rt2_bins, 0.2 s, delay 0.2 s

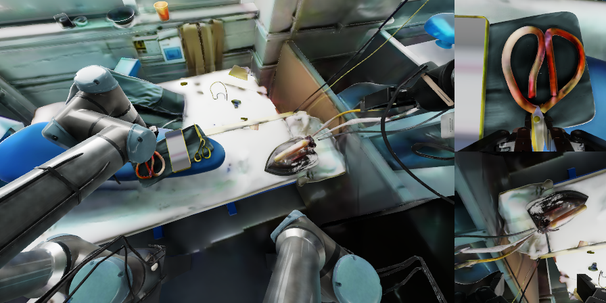R 373 -372 402, 45 0 -89, 0 100 0, 87. L 415 297 151, 0 0 -100, -37 93 0, 18. Camera 73 -1 751, 47 0 -88, -1 -100 -1

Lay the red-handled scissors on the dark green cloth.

0 128 128 128 128 128 128 0 128 128 128 128 128 128 238
